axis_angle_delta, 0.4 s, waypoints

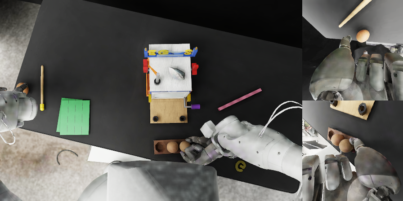R 248 -86 52, 15 72 -68, 98 -20 0, 36, tips -48 -73 198, -46 -119 199, -24 -78 96, -5 -82 91, 16 -87 80. L 303 599 68, 37 6 -93, -42 90 -11, 70, tips -54 56 200, -53 139 200, -25 77 99, -5 79 94, 14 83 85. Camera 245 48 1012, 15 4 -99, 24 -97 0

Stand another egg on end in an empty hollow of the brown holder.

right position: 0.0 0.0 -0.7; rotation: 0.32 -0.73 0.60 0.1; gripper: 2.3; index: 0.0 -0.1 0.0
left position: 0.0 0.0 0.0; rotation: 0.12 0.33 -0.94 0.1; gripper: 7.2; thumb: 0.0 0.1 0.0; index: 0.0 0.0 0.0
